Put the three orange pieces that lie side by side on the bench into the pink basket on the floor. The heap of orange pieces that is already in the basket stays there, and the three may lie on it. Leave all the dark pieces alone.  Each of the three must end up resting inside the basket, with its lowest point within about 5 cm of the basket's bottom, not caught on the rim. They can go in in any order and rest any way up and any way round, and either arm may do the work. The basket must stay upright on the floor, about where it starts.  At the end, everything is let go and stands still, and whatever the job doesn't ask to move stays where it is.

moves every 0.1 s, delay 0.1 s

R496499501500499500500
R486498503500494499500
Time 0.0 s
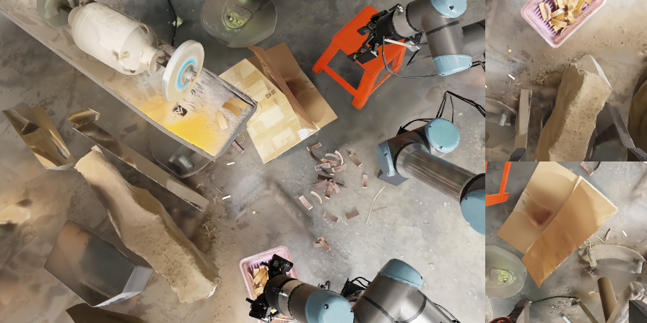C573 R587755415455587519461499408088 L513758251460590518459500409087

R470497507499488499500
R449496510499480498500
R425499510499473497500
R401506507498466496500
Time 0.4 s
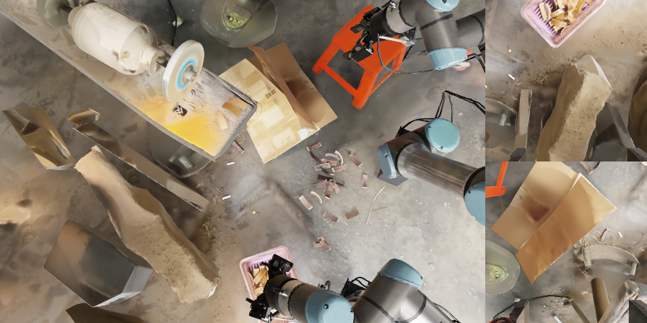C573 R580755416454588514469499405088 L513758251460590518459500409087

R378516500498461496500
R399516497499468497500
R386528486499466497500
R376541473499464496500
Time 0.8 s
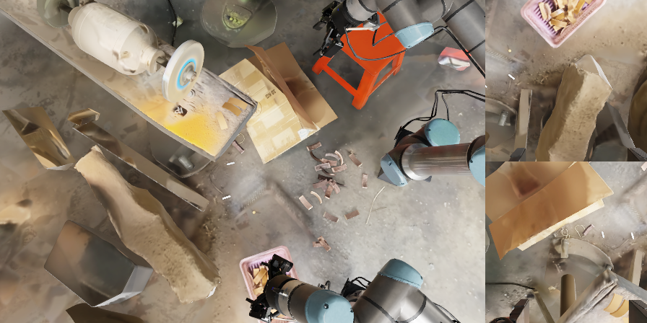C573 R556757417455589499497498400088 L513758251460590518459500409087

R399536475499471497500
R388548461499468497500
R384559447499467497500
R408549454499474498500
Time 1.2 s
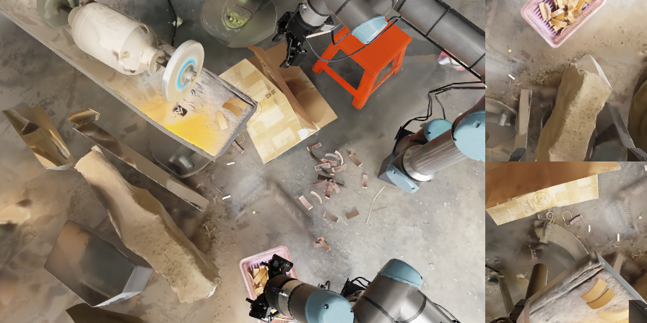C573 R529766412460591487523497403088 L513758251460590518459500409087

R406557443499473497500
R413559438499474498500
R421559438500476498500
R437550446500480498500
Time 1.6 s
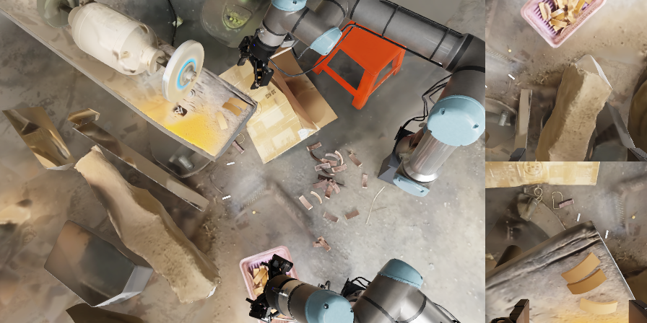C573 R506780399466591478545495411088 L513758251460590518459500409087

R458535462500486499500
R475521476500492499500
R487511488500496500500
R493505494
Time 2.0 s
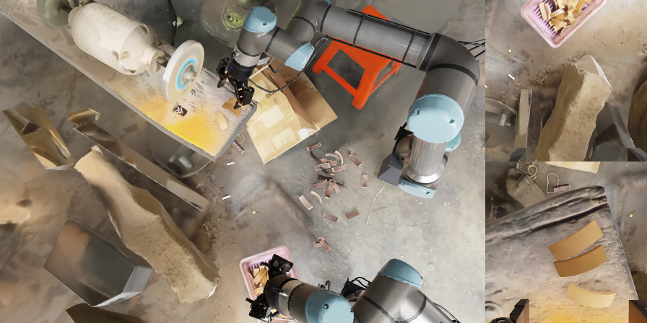C573 R494789389470592473556494418088 L513758251460590518459500409087

R496502497
R498500499
hold
hold
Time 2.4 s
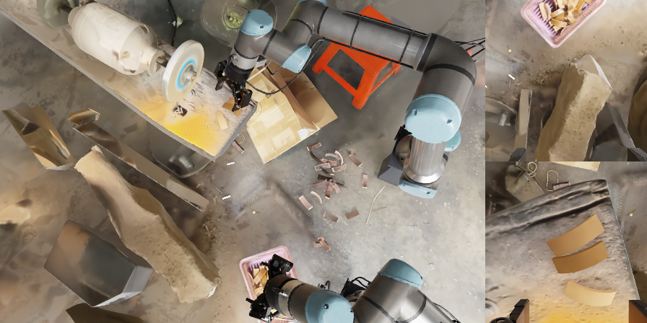C573 R493790388471592473557494418088 L513758251460590518459500409087

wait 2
R503503501504495497492
R506506502507489494492
R509510502510485491492
R510512503512482490490
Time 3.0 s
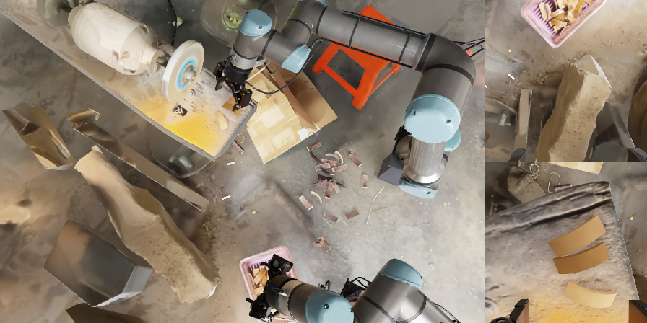C573 R493791388473593474560495420084 L513758251460590518459500409087

R510513503512482489500
R510513503512482489500
R510513502512483490500
R509513502511484491500
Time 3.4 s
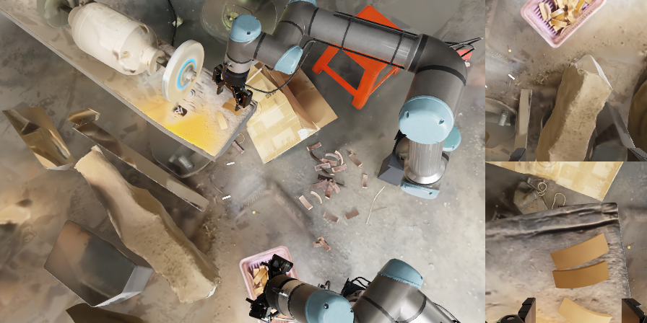C573 R495794389485597480571497430078 L513758251460590518459500409087

R509512502510485492500
R508512502509487492500
R507512501508489493500
R505513501507491494500
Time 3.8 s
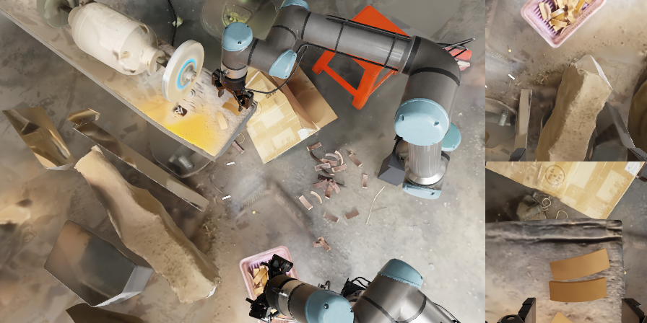C573 R497796389494599487579497439078 L513758251460590518459500409087

R504513500505494496500
R502513500503496497500
R502513500501498499500
R501513499
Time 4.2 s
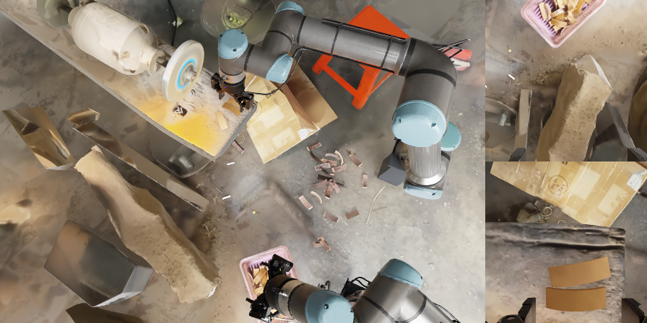C573 R498799389498600492582497443078 L513758251460590518459500409087

R501512499
R501511499
R501510499
R501509499
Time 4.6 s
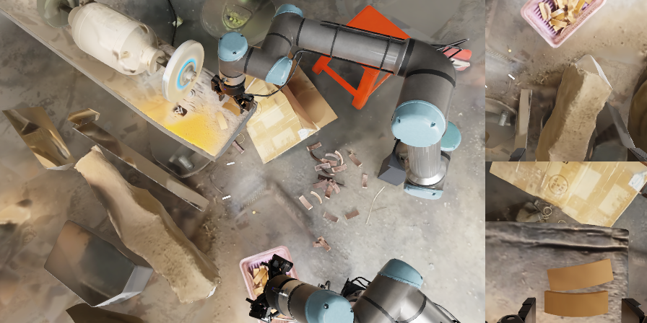C573 R498802389498600492583497444078 L513758251460590518459500409087

R501508499
R501508499
R501507499
R501507499
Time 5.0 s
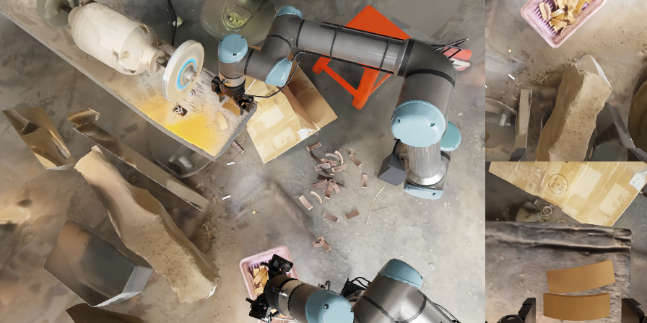C573 R498803389498600492583497444078 L513758251460590518459500409087

R501507499
R501506500
R501506500
R501506500
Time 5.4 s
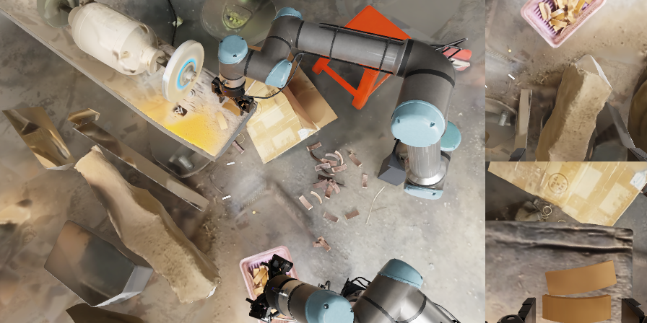C573 R498805389498600492583497444078 L513758251460590518459500409087

R501506499
R501506499
R501506499
R501506499
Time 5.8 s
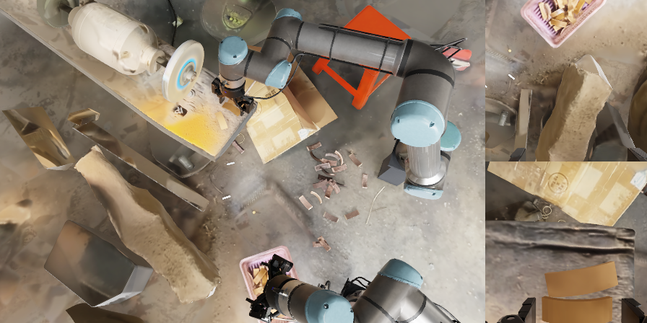C573 R498806389498600492583497444078 L513758251460590518459500409087

R501506499
R501505499
R501504500
R501503500
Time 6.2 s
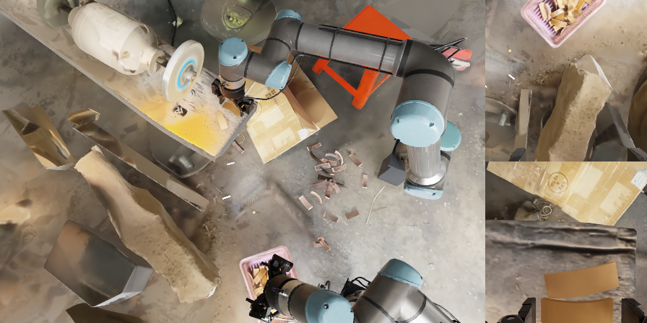C573 R498807389498600492583497444078 L513758251460590518459500409087

R501502500
R501502500
hold
hold
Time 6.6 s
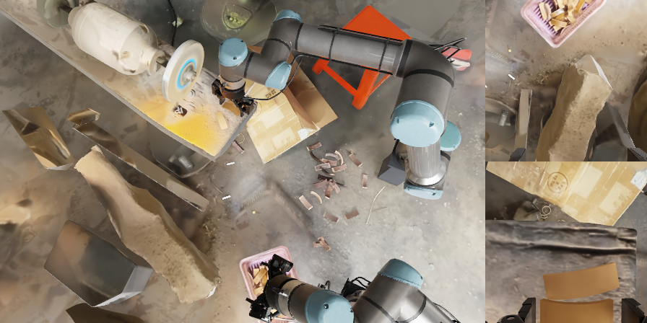C573 R498807389498600492583497444078 L513758251460590518459500409087

hold
hold
hold
R500499500500500500460
R500500500500500500460
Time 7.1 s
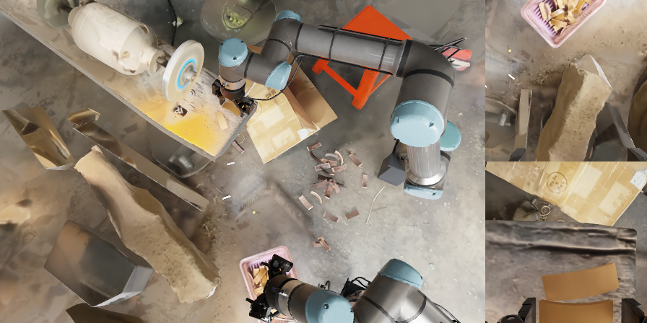C573 R499807389498600492583497444078 L513758251460590518459500409087

R500500500500500500460
hold
R500500500500500500460
R500500500500500500460
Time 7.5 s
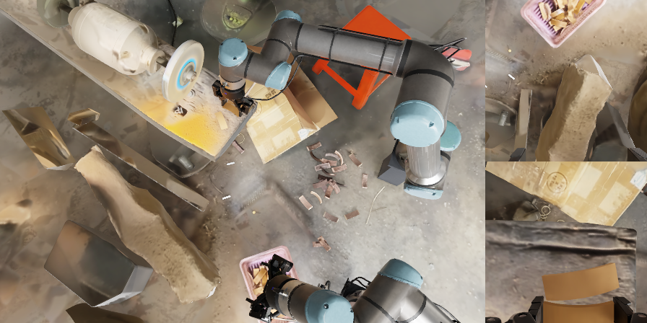C573 R499807389498600492583497444065 L513758251460590518459500409087

R500500500500500500460
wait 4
R500489500
R500478500
R507466490
R514456480
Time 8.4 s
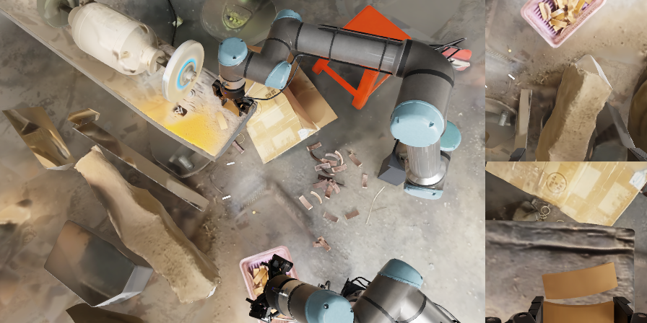C573 R499806389499600491583496444065 L513758251460590518459500409087

R525449465
R534446453
R541445444
R534459455
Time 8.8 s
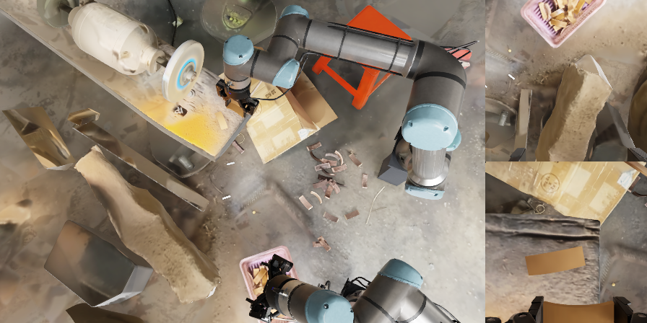C573 R503795382498600492583497444065 L513758251460590518459500409087

R536459452
R535462454
R535462453
R527471464
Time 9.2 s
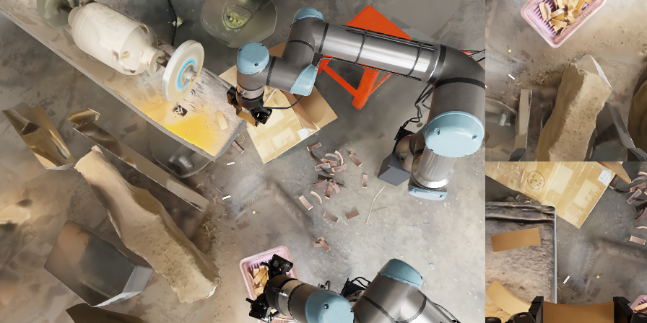C573 R512785370498600492583497444065 L513758251460590518459500409087

R519480475
R511488486
R506494493
R503497497
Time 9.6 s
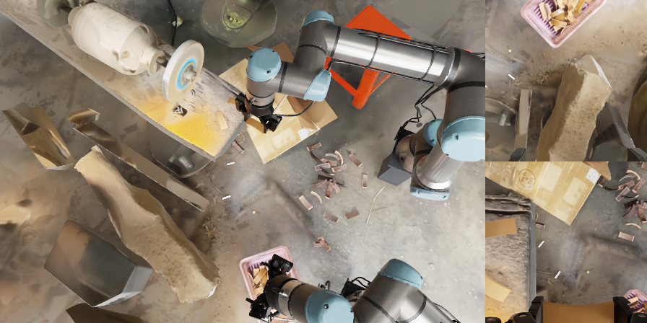C573 R517779363498600492583497444065 L513758251460590518459500409087

hold
hold
R498502502
R498502502
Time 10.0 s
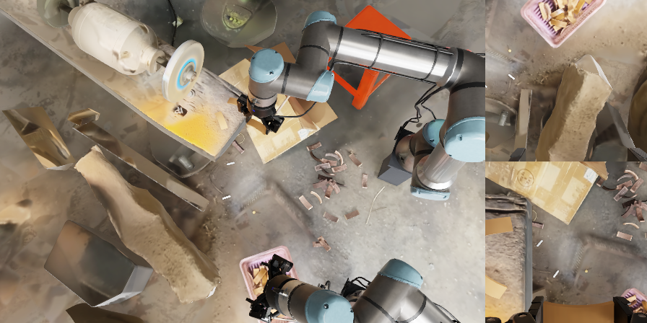C573 R518778362498600492583497444065 L513758251460590518459500409087

R498502502
R498502502
R498501502
R499501501
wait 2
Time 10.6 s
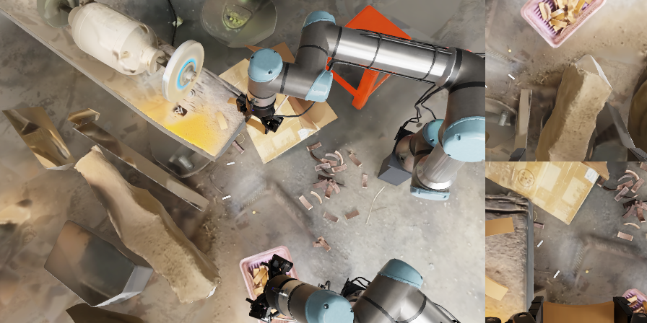C573 R518779362498600492583497444065 L513758251460590518459500409087

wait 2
R499502497
R494511491501501499490
R486526480501504499490
R478545467501507498490
R471565452501510498490
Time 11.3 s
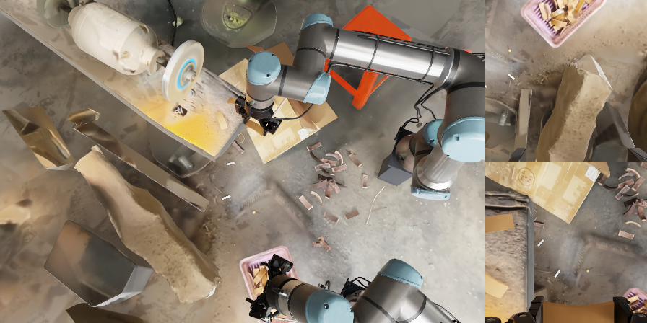C573 R516781361498600492582497443065 L513758251460590518459500409087

R467584436501512497490
R467602420502515497490
R475584434501512498490
R480595423502513498490
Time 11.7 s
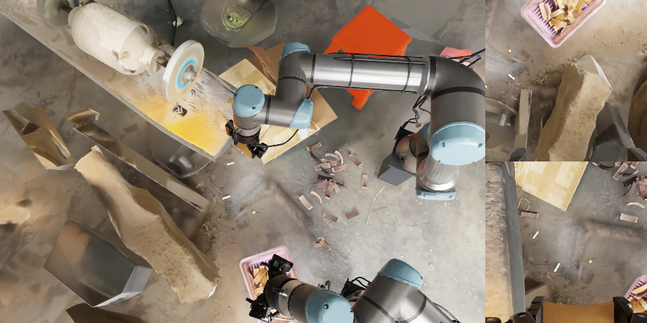C573 R508799347499600493576496435065 L513758251460590518459500409087

R487606412502515498490
R492587427502512498490
R500601414502514498490
R510613404502516498490
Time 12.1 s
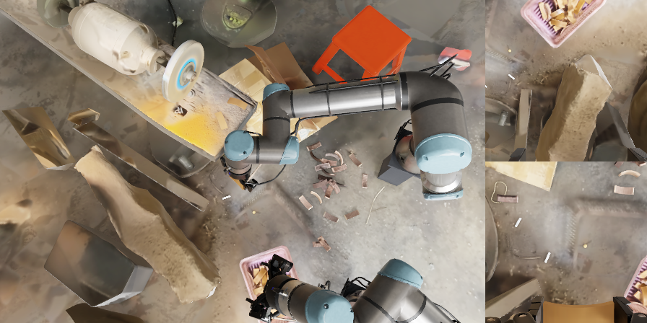C573 R503821328500600495568496427065 L513758251460590518459500409087

R511592422502513499490
R522605412502515499490
R520578436502511499490
R530591425502513499490
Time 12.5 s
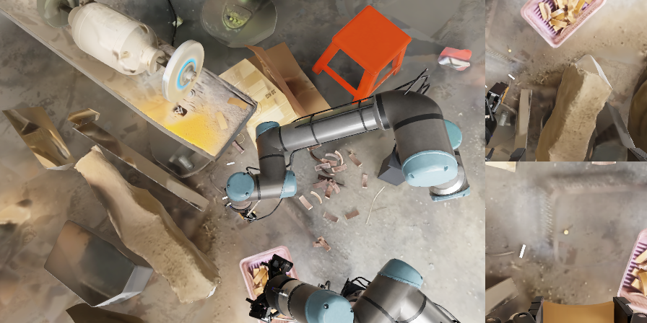C573 R505845308501600496559497420065 L513758251460590518459500409087

R542602418502514499490
R537584433502512499490
R548593428502513500490
R556595429502514500490
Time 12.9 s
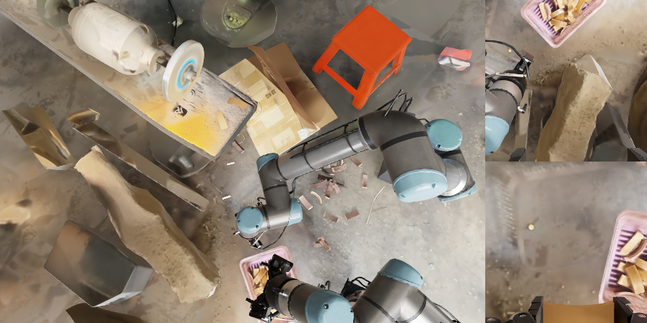C573 R512867290501600498550497414065 L513758251460590518459500409087

R547575445501511500490
R554577446501511500490
R556573450501511500490
R557570454502511500490
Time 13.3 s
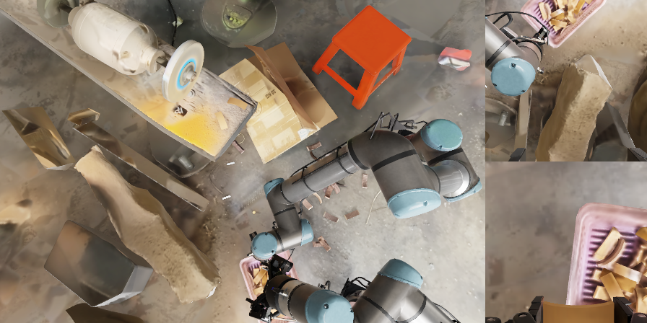C573 R524886275500600499541499409065 L513758251460590518459500409087

R553562460502510500490
R543548471501508500490
R529532482501505500490
R518519490
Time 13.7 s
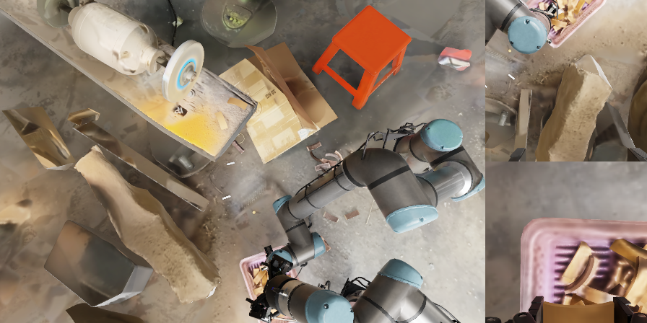C573 R535901265500600500534500406065 L513758251460590518459500409087

R510510495
R506506498
R504503499
R503502500
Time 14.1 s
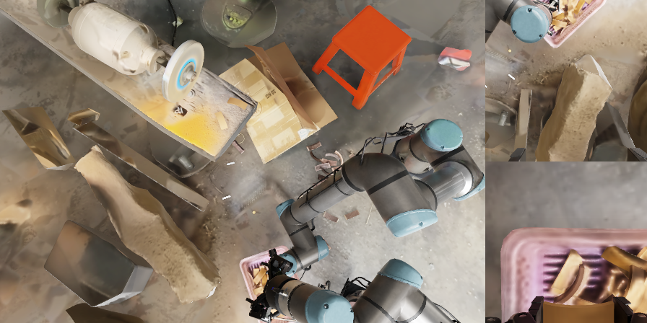C573 R538904263500600500532500405065 L513758251460590518459500409087

R502501501
hold
hold
hold
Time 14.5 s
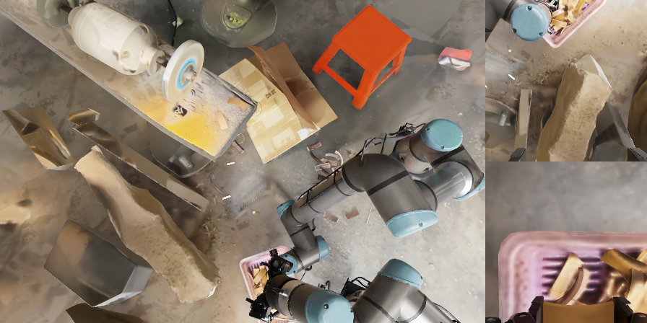C573 R539905263500600500532500405065 L513758251460590518459500409087

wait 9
R499514499
R499542498
R500557498
R501552499
R502538500
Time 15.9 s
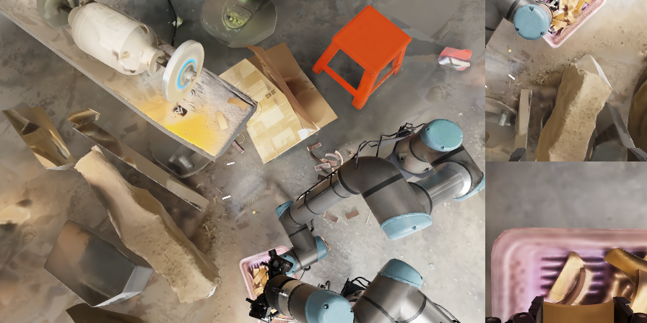C573 R538911263500600500532500405065 L513758251460590518459500409087

R502523500
R502513500
R502508500
R502505500
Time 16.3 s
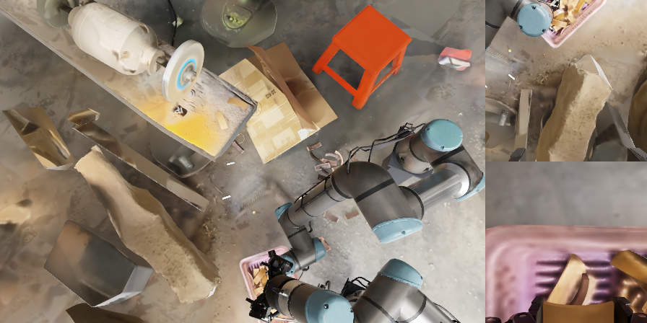C573 R539918263500600500532500405065 L513758251460590518459500409087

R502503500
R501502500
hold
hold
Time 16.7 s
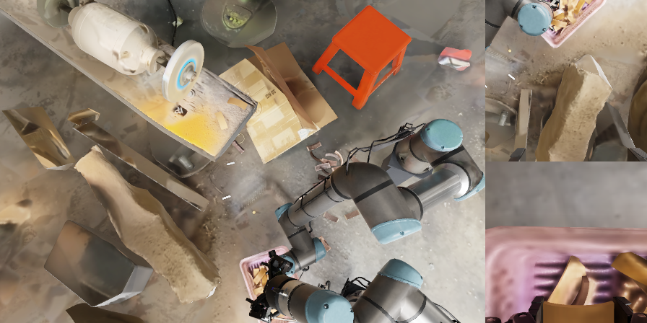C573 R539919263500600500532500405065 L513758251460590518459500409087

hold
hold
R500498500500500500514
R500498500500500500513
R500497500500500500513
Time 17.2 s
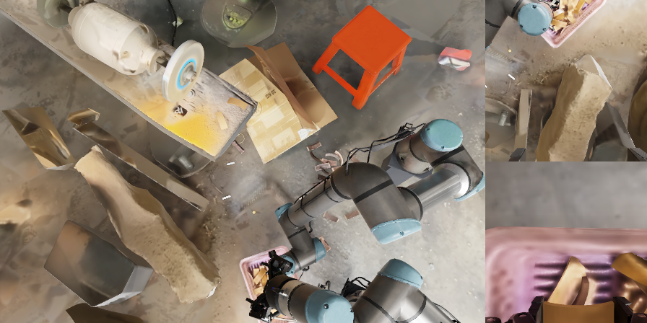C573 R539919263500600500532500405065 L513758251460590518459500409087

R500496500500500500513
R499486500500500500510
R500478500
R500461500
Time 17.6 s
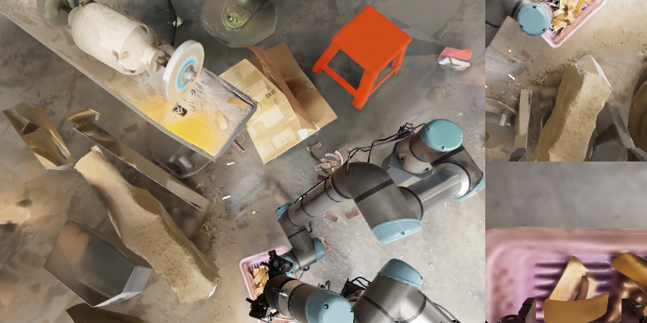C573 R539918263500600500532500405078 L513758251460590518459500409087

R500446501
R498431508500501500500
R496421514500503500500
R493417526499504500500
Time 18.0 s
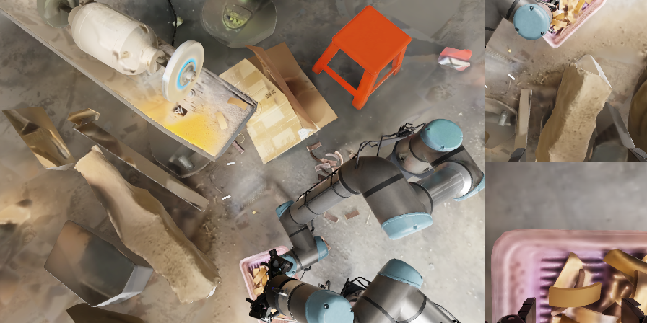C573 R539906263500600500532500405078 L513758251460590518459500409087

R491416534499506500500
R493436530499505500500
R491438536499506500500
R490439541499507500500
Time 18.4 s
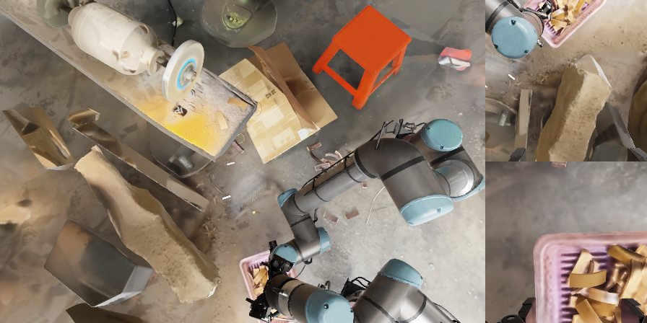C573 R537887270500600500528500404078 L513758251460590518459500409087

R487435549499508500500
R486432555499509500500
R484431560499510500500
R488448547499508500500
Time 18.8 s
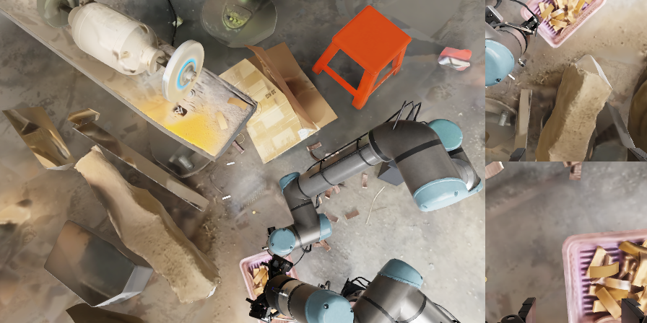C573 R534872280500600499522499402078 L513758251460590518459500409087

R488448549499509500500
R487449552499509500500
R485444558499510499500
R483441564499512499500
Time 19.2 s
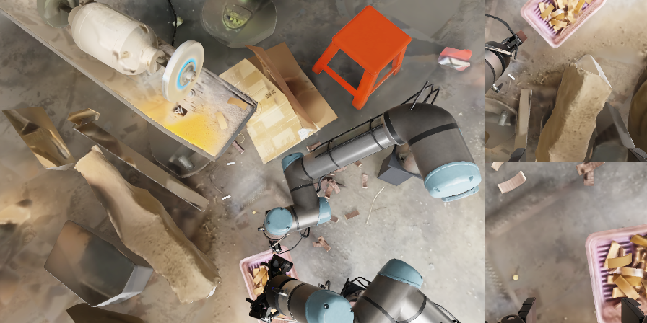C573 R531859293500600498514498401078 L513758251460590518459500409087

R482439568499512499500
R486452553499510500500
R485453554499510500500
R485452556499510500500
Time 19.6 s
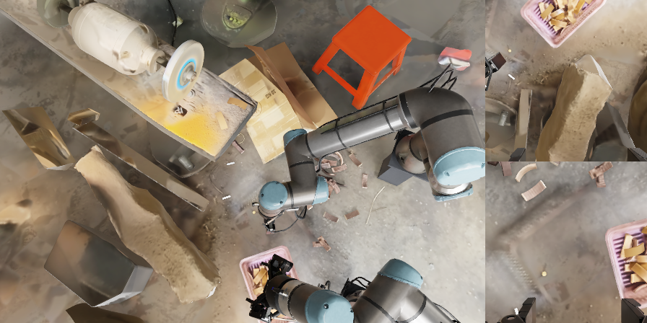C573 R527846307501600497505497400078 L513758251460590518459500409087

R483448562498511500500
R481445568498512500500
R485457554499510500500
R485456556499510500500
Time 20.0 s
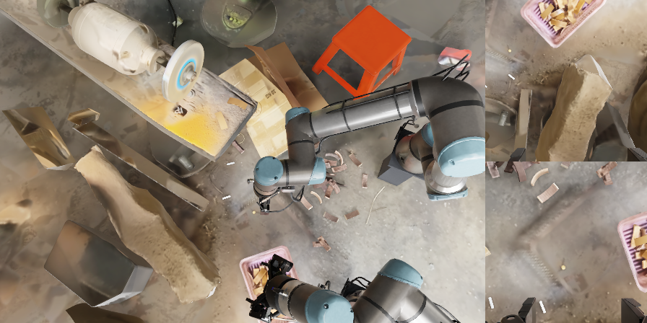C573 R523834321501600496496496400078 L513758251460590518459500409087

R485455558499511500500
R483451564499511500500
R481447569499512500500
R485458555499509500500
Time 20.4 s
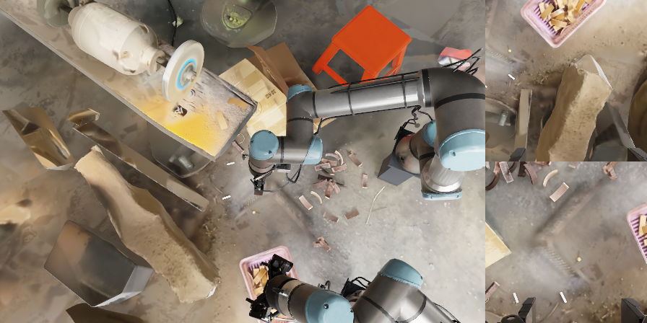C573 R520823335501600495487495401078 L513758251460590518459500409087

R485458557499510500500
R484457559499510500500
R482453565499511500500
R481449571499511500500
